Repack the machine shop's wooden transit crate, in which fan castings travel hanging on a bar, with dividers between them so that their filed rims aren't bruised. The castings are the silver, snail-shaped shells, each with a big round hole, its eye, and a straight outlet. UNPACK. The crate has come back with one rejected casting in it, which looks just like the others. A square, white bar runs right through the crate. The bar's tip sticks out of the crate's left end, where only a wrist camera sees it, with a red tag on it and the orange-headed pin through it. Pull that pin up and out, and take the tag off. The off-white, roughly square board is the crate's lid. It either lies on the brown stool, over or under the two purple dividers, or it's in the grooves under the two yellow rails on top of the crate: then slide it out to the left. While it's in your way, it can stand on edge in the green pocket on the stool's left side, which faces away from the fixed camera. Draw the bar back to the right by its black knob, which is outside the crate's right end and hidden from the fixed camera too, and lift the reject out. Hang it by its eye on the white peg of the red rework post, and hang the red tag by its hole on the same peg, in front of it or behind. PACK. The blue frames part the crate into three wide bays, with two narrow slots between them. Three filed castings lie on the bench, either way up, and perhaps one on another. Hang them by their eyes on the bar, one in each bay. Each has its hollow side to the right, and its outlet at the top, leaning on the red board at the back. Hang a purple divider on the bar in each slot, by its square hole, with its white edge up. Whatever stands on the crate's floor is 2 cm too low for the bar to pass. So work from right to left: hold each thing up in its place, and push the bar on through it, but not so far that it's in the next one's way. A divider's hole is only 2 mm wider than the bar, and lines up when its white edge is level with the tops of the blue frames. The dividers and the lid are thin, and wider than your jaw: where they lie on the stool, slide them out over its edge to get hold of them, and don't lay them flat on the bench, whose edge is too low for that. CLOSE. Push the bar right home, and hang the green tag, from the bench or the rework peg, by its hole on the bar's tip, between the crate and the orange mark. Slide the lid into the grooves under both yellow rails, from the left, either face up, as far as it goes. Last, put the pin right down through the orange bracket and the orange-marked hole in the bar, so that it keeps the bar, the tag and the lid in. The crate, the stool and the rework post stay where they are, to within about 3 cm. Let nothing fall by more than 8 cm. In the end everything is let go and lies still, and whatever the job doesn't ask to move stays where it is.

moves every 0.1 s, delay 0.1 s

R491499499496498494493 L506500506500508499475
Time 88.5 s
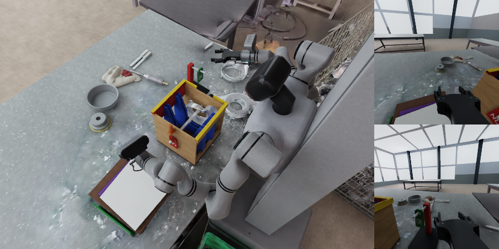C556 R537724507410530532535504594063e628713436 L447723373449558564577497564061e525710317

R481497498492497487493 L512499512500516499475
R475493495494495484495 L514496513500519499483
R476495493494495483500e491483556 L515496513500520499500
R477495488493498483500e482481553 L517495512500520500500
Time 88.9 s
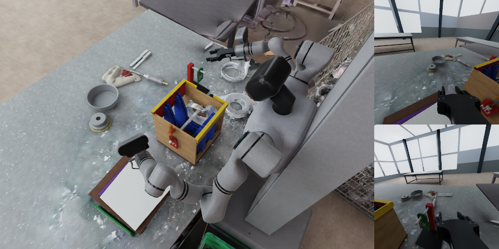C556 R529723504416549523532511594058e624710449 L452723378467559574590496544041e521707314

R477492486494500483500 L518495511501520500500
R478487479495502484500 L520494506502520500500
R480484476495505485500 L521493501502519500500
R486483474497507486500 L521491495504519501500
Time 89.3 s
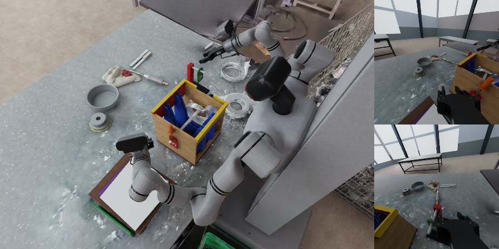C556 R521720496431570520540514590058e611702466 L461721380489557581599496517041e514702311

R491483474498509486500 L521490492505519501500
R499489475499510486500 L523489491507517500500
R504496476499510486500 L525487493508517500500
R510505478499509486500 L526487499509516499500
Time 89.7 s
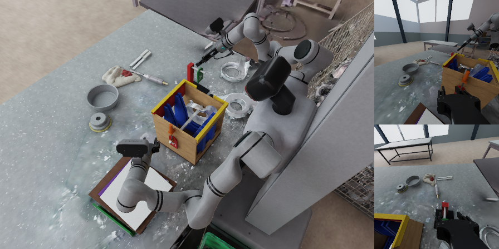C556 R521717486450583526556508582058e592692472 L471717377511549587599496490041e510698309

R510508479500508488500e477483501 L523488504508514500500
R509508484500506491500e487485504 L518491505506511500500e496493494
R505503494501502495500 L515493505505508500500e498494493
L510494504504505500500
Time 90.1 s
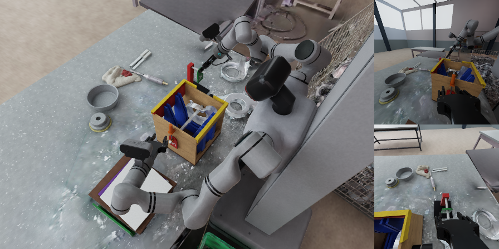C556 R524720480464588530564500577058e584686472 L479713379525540588596498473041e508696308

Re505491510 L509496504503505500500
Re508489513 L509497504503505500500
R500499502 L508497504503504499500
L507497504502503499500e501497494
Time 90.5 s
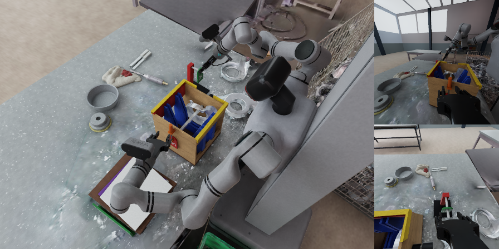C556 R524720480464588530564500577058e585684475 L482712380530537588595499468041e507695307

L507497504502503500500e501496492
Re508488512 L504497501502502501500
Re510484514 L504498501502502500500
R501498503 L503499501
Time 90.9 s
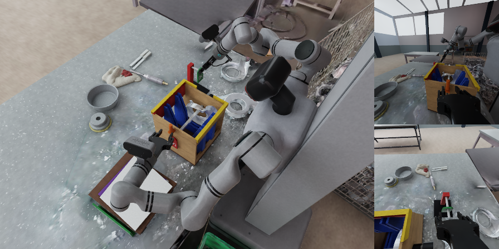C556 R524720480464589530564500577058e586681477 L484711381534534588593500464041e507694306

R500498502 L502499501
hold
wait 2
L504503509
L506506515
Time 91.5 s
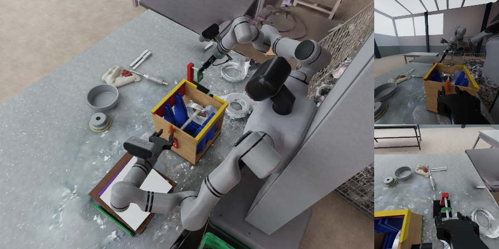C556 R524720480464588530564500577058e587679478 L485711384534534588593500464041e508695307

L505506513
L504504510
L504504510
L503504509
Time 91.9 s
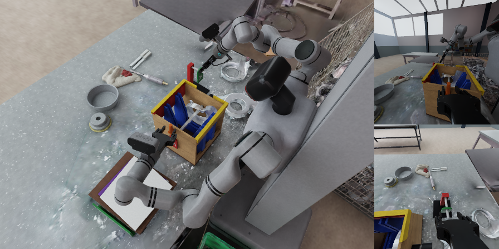C556 R524720480464588530564500577058e587679478 L487713388534534588593500463041e509697309

L502504506e501500497
L501503505e501499497
L501502504
L501502505
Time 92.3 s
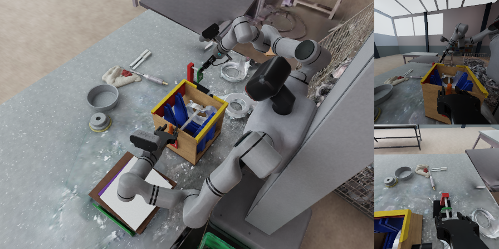C556 R524720480464588530564500577058e587679478 L488714390534534588593500463041e510698309

L502504506
L501503504
L500501502
hold
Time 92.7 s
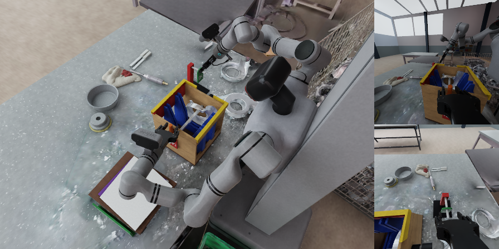C556 R524720480464588530564500577058e587679478 L489714392534534588593500463041e510699310

hold
hold
L499501500500500500460
L500501500500500500460
L500501500500500501472
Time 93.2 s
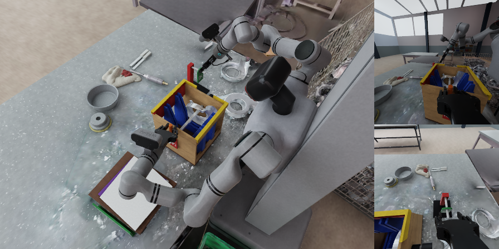C556 R524720480464588530564500577058e587679478 L489714392534534588593500464014e510699310

L500500500500500501486
L500500499500500500486
L500501499500500500486
hold
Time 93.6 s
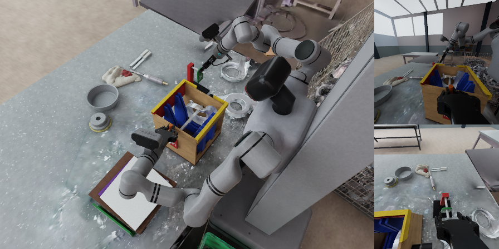C556 R524720480464588530564500577058e587679478 L489714392534534588593501463014e510698310

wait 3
L500491500
L500481500
L500471500
L500468500
L500462500
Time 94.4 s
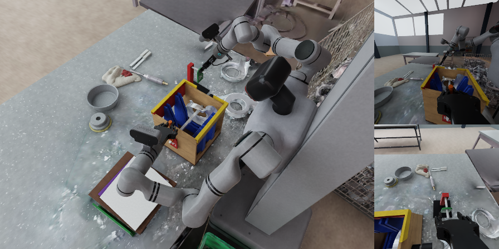C556 R524720480464588530564500577058e587679478 L488705392534534588593499464014e507696309

L500458500
L499460499497500500490
L496464498494498500490
L492481497489496500490
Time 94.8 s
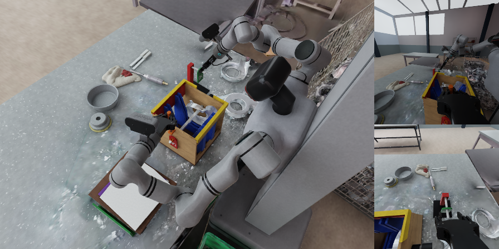C556 R524720480464588530564500577058e587679478 L488690391533537587594496466015e502689307

L488496496485494499490
L485506498483492497490
L484507500483492497490
L483510502484492497490
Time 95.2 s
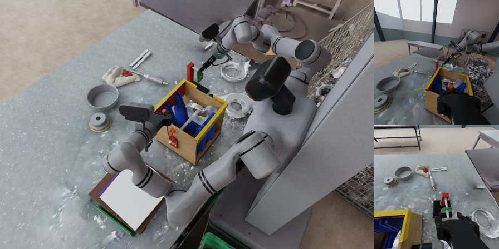C556 R524720480464588530564500577058e587679478 L483691390527555579596484478015e496679307

L482512503484491497490
L483515503484491496490
L485514504485491495490
L488514502485490495490
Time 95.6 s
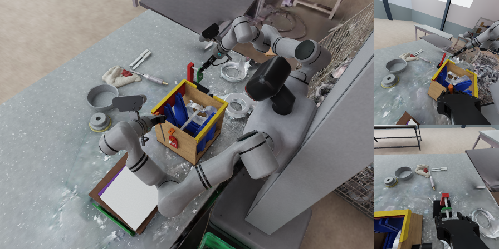C556 R524720480464588530564500577058e587679478 L476698391522570568596474496015e491672311

L491514500485491495490
L495514497485491494490
L499512495486491494490
L504511491486491494490
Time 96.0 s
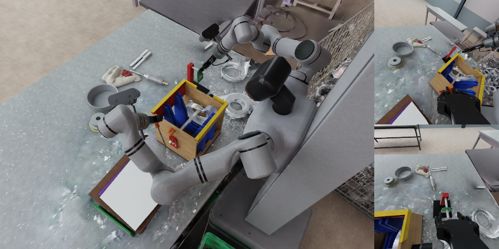C556 R524720480464588530564500577058e587679478 L474705389521583552592465519015e488666316

L507511488485490494490
L511511484485491494490
L514511482485492495490e498488498
L517514480484492495490e499489495
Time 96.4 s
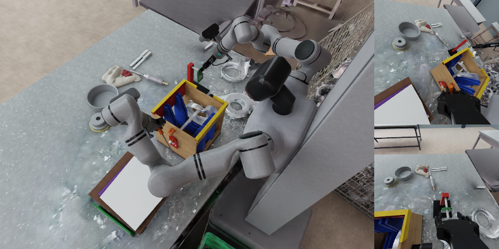C556 R524720480464588530564500577058e587679478 L479710383522590538585463537015e487664318

L519515480485491496490
L519521480485492496490
L518526480485493496490
L512519488490495498490
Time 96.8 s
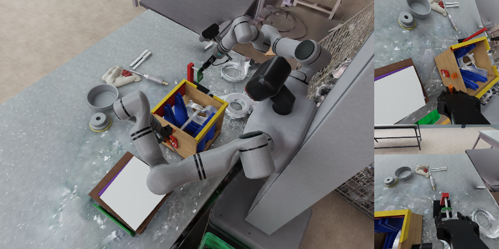C556 R524720480464588530564500577058e587679478 L487719374524595519577469556015e487663317

L510521491491496499490e500498500
L511528490489495498490e500500502
L510527491490495498490
L508529496491495499490
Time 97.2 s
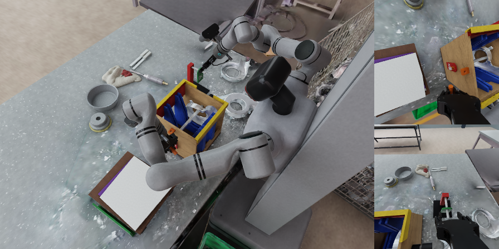C556 R524720480464588530564500577058e587679478 L490728370526596508572475565015e487665318

L507533497490495500490
L507535497490496500490
L505522499494498500490
L504522500494497499490
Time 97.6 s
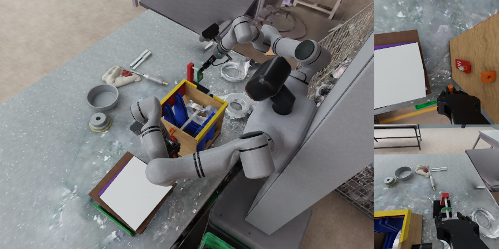C556 R524720480464588530564500577058e587679478 L493740368526597497568484572015e488670323

L503530501493496500490
L504536501491496500490
L503523502495497500490
L503523502495497500490
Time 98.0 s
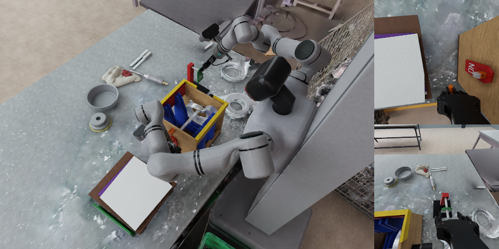C556 R524720480464588530564500577058e587679478 L494752368527596488564492577015e489675329

L502530501493497500490
L503532502493497500490
L503522504496498500490
L502517502
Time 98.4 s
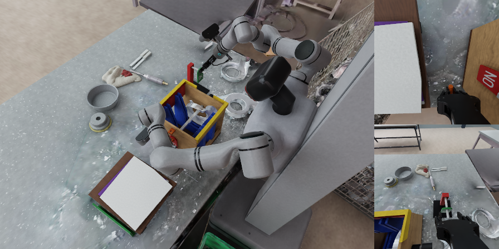C556 R524720480464588530564500577058e587679478 L494763368527594481560499580015e491679335

L501516502499500500490
L500515501
L501512502
L500509502
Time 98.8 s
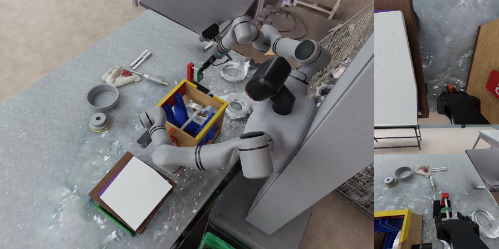C556 R524720480464588530564500577058e587679478 L494768368527594480560500580015e492682337

L500508501
L500508501
L501507501
L501507501
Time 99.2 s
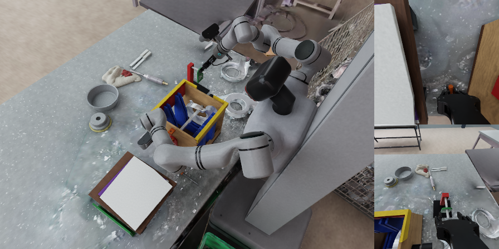C556 R524720480464588530564500577058e587679478 L494771368527594480560500580015e493683338

L500507500
L500505500
hold
hold
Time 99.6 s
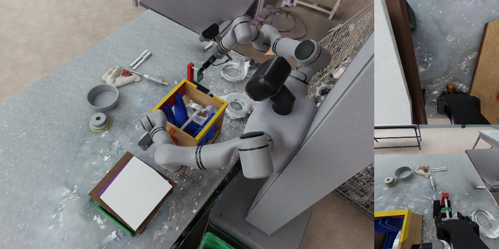C556 R524720480464588530564500577058e587679478 L494773368527594480560500580015e493683339

hold
hold
L501494500500500500540
L500489500499500500540
L498474500501501499537
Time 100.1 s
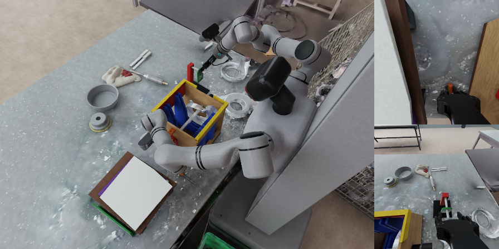C556 R524720480464588530564500577058e587679478 L495772368527594479560500580040e492682338

L497461500503503498518
L493450498507506496505
L490445497509509494500
L488444497511511493500
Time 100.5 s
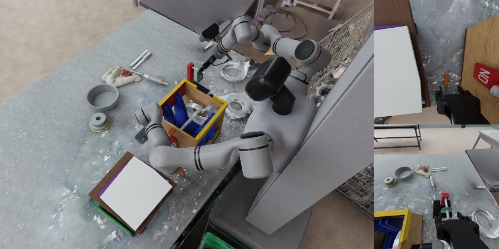C556 R524720480464588530564500577058e587679478 L493753367532593485567489574057e489675333

L488446500513512493500
L488452505514511495500
L488457508514510496500
L488465511514510497500
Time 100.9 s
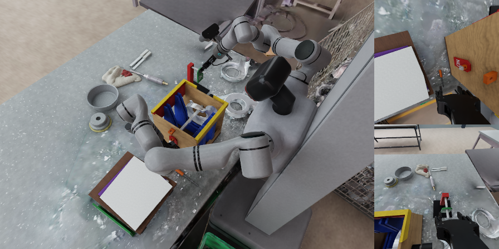C556 R524720480464588530564500577058e587679478 L489734369539592497577470556057e486666329

L488471512514510498500
L489477514515511499500
L488481515516511500500
L488486515516510501500
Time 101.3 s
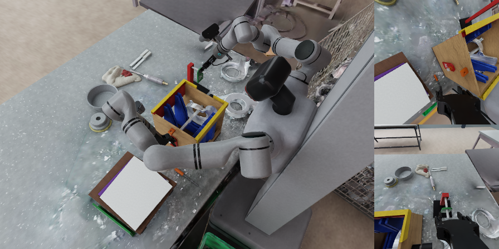C556 R524720480464588530564500577058e587679478 L484725374541591510584458535057e485660329

L488488515515510501500e499489498
L489491514515510502500e499491497
L488492513516510503500
L489496510516510503500
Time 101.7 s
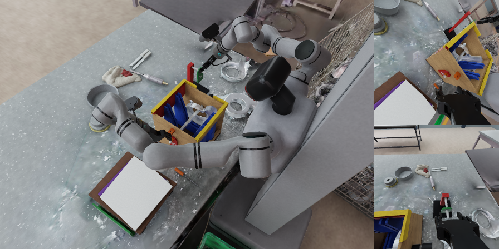C556 R524720480464588530564500577058e587679478 L479721380542588524589455510057e485658328

L490498508515509503500
L491499507515509504500
L492500505515509504500
L493503502515510504500
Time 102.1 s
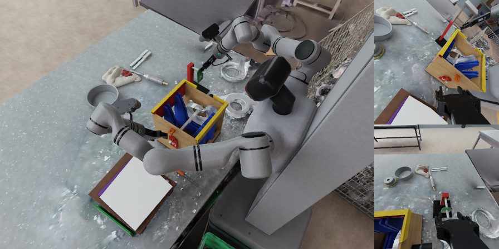C556 R524720480464588530564500577058e587679478 L476721382541584536591461487057e485660325

L495505502515510504500
L498508501515509504500
L500510500515509505500
L504516499514509505500
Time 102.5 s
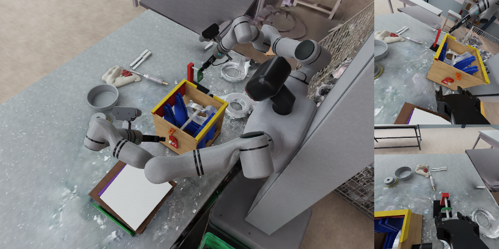C556 R524720480464588530564500577058e587679478 L474724382542578548590473466057e487665321

L507520501515510505500
L511526502514510504500
L513528503513508503500
L511522503509505502500
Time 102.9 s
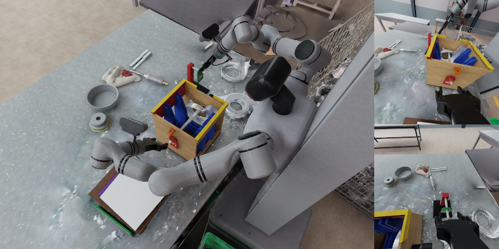C556 R524720480464588530564500577058e587679478 L478734383544570556585488448057e490673317

L510518503506503501500
L509515505506503502500
L509514504505503502500
L506511503504502501500
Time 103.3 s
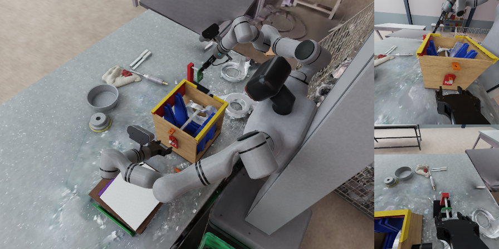C556 R524720480464588530564500577058e587679478 L481741384545567559583495444057e493679316

L505509503503501501500
L504508502502501501500
L504506502
L503505502502501500500
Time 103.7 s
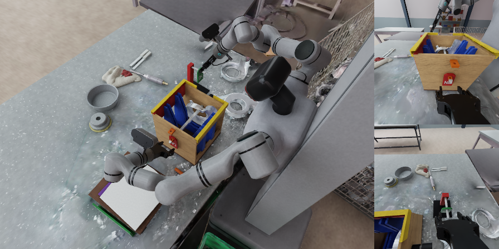C556 R524720480464588530564500577058e587679478 L483744385545566561582498442057e494682316

L503506501502502501500
L503506501502501501500
L503504501
L502502501
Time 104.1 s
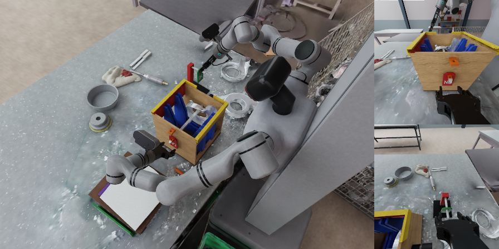C556 R524720480464588530564500577058e587679478 L484747385545565562581500441057e495683316

hold
hold
hold
R496509503
R492516506
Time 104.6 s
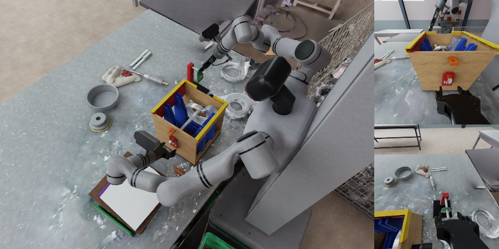C556 R523720481464588530564500577058e588680478 L484747385545564562581500441057e495684315

R494516505
R495513503e505498503
R496512503e505497504
R497509505501500499500
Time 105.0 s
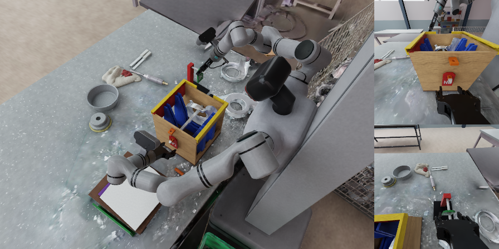C556 R521726482464588530564500577058e589681478 L484747385545564562581500441057e495684315

R498506503
R497505502
R496506501
R497508502
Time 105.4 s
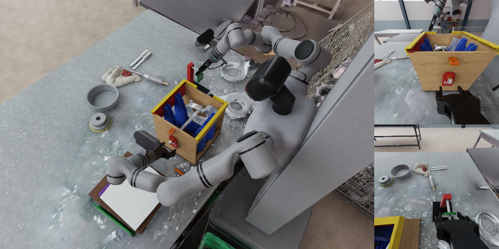C556 R520728484465588531564499577058e590681479 L484747385545564562581500441057e495684315

R498508501
R499506501
R499503500
hold
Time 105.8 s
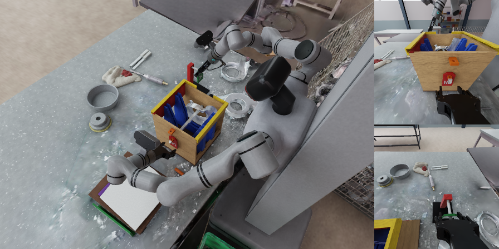C556 R519730484465588531564499577058e590682478 L484747385545564562581500441057e495684315

hold
hold
R500501499500500500460
R500501500500500500460
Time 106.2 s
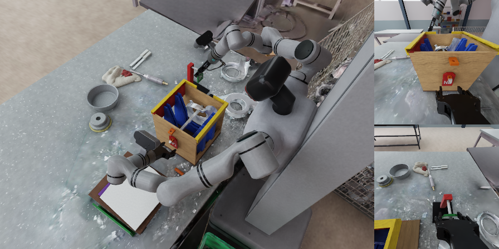C556 R519731484465588531564499577046e590682478 L484747385545564562581500441057e495684315

R500500500500500500460
R500500500500500500460
R500500500500500500460
R500500500500500500460
